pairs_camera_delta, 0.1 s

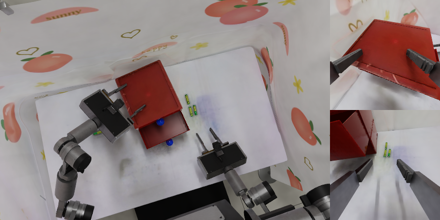R 156 93 1221, -37 -67 64, 92 -35 18, 52. L -110 -45 1085, 58 -48 66, 67 74 -6, 92. Camera 1309, 0 -8 -100

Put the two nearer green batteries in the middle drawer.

R: position x=+6 y=-6 z=+1 rotation rx=+0.2 ry=+0.7 rz=+0.4 grip=-1 | L: position x=-1 y=+3 z=+5 rotation rx=-0.7 ry=-0.3 rz=-0.3
